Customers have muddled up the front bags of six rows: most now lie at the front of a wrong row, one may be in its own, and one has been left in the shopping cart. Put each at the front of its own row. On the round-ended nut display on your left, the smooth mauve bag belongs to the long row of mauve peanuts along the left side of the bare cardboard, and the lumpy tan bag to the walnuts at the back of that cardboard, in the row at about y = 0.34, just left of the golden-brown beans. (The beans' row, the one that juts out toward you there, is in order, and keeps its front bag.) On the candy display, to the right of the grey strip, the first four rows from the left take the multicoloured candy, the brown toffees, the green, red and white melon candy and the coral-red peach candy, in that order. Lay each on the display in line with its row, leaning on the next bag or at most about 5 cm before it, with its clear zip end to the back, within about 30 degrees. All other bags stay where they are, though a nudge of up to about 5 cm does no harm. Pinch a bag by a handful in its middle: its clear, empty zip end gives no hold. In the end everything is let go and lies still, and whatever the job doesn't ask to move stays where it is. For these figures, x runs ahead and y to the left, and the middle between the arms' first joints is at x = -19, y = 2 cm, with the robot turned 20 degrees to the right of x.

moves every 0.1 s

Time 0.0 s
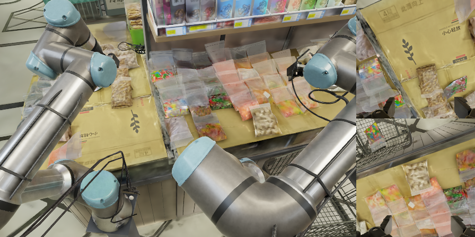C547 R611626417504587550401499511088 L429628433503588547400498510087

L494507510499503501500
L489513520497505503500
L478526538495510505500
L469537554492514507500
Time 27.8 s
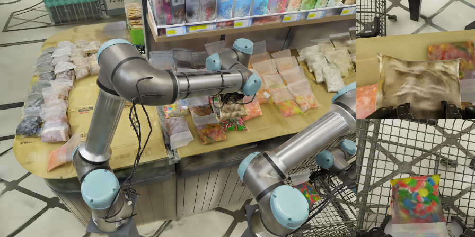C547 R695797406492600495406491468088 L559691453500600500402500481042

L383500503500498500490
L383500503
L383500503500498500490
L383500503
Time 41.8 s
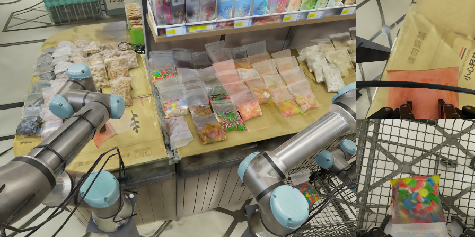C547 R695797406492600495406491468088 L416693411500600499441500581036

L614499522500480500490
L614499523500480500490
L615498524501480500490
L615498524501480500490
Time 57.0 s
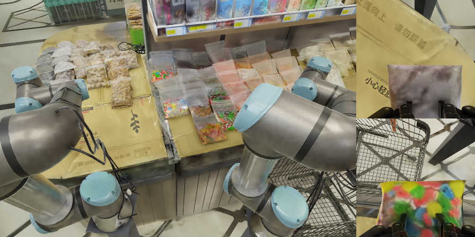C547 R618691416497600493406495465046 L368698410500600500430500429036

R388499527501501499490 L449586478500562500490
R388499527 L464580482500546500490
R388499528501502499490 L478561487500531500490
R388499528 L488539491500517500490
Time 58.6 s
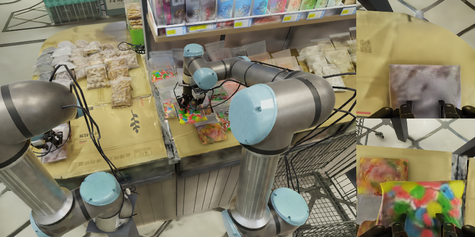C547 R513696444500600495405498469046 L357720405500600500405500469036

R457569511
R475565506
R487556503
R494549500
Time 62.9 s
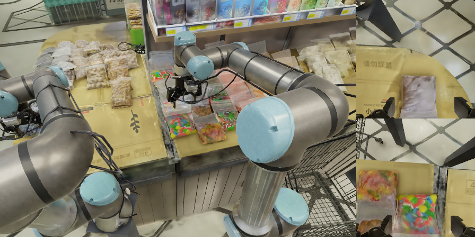C547 R508677435501600495405500470088 L360677394500600500405500469087

hold
hold
hold
hold
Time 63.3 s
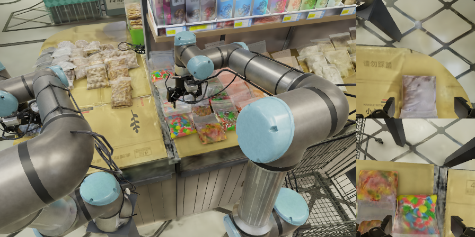C547 R508677435501600495405500470088 L360677394500600500405500469087

hold
hold
hold
hold
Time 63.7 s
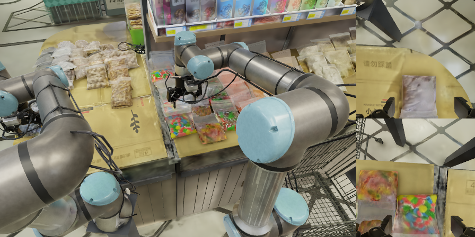C547 R508677435501600495405500470088 L360677394500600500405500469087

done
